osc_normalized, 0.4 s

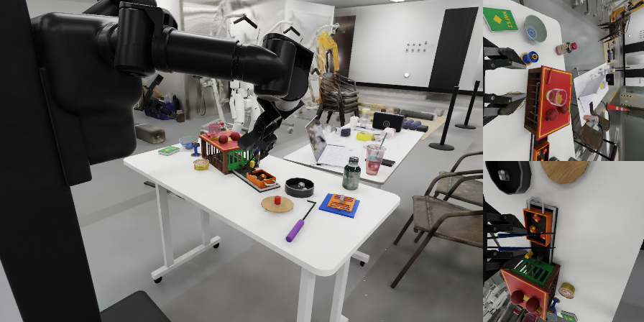R 478 -159 158, 27 50 -82, -10 86 49, 29. L 396 286 251, 81 -16 -57, -19 -98 0, 42. Camera -326 -869 542, 66 66 -36, 70 -71 0

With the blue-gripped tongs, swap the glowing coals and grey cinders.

[-0.123, 0.043, -0.060, 0.135, 0.304, -0.291, 0.51, 0.000, 0.000, 0.000, 0.000, 0.000, 0.000, 0.22]
